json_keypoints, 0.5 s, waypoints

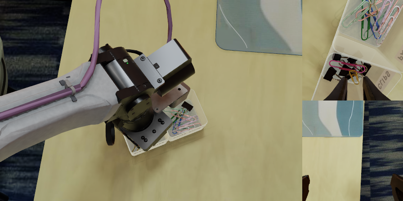R 279 -358 305, 48 -1 -88, 0 -100 1, 90. L 212 11 47, -8 -13 -99, -64 -76 15, 18. Camera 60 -12 789, 27 2 -96, 6 -100 0
{"right": {"points": [221.4, -357.2, 409.9, 279.4, -303.1, 304.5, 279.4, -412.7, 305.2]}, "left": {"points": [221.9, 26.5, 165.7, 200.5, -3.1, 49.9, 224.4, 25.3, 44.3]}}

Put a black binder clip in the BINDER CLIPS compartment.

{"right": {"points": [221.4, -357.2, 410.0, 279.4, -303.1, 304.7, 279.5, -412.7, 305.4]}, "left": {"points": [222.4, 23.9, 151.4, 201.1, -1.8, 34.7, 224.6, 26.0, 30.0]}}
